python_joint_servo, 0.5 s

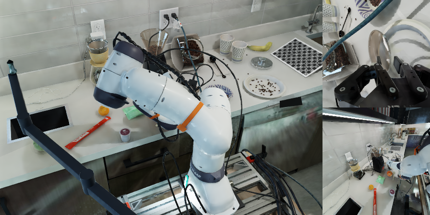R joints 60 63 -54 -150 16 210 -23, 518 -175 43, 53 -63 -57, -37 44 -82, 33. Camera -576 432 966, 71 -31 -64, -41 -91 0
arm.servo_j([1.040, 1.102, -0.942, -2.612, 0.276, 3.661, -0.396])
arm.gripper.move(0.033)

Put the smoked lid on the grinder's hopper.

arm.servo_j([1.022, 1.070, -0.956, -2.610, 0.211, 3.654, -0.389])
